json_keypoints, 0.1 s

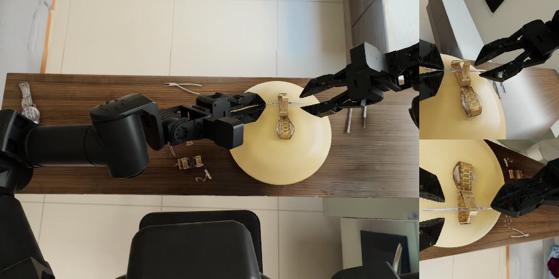R 402 -262 95, -3 64 -76, 100 -1 -4, 25. L 393 -156 104, 31 -80 -51, -85 1 -53, 3. Camera 160 -19 840, 20 -2 -98, -2 -100 2
{"right": {"points": [404.9, -339.2, 186.7, 379.1, -261.7, 95.9, 424.1, -262.0, 94.1]}, "left": {"points": [355.6, -59.4, 165.4, 383.8, -155.5, 98.4, 402.9, -155.6, 110.5]}}

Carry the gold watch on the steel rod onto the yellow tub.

{"right": {"points": [404.2, -346.1, 190.3, 377.9, -268.6, 99.6, 423.9, -268.9, 97.7]}, "left": {"points": [356.1, -52.8, 165.0, 385.2, -149.0, 98.7, 402.1, -149.2, 109.4]}}
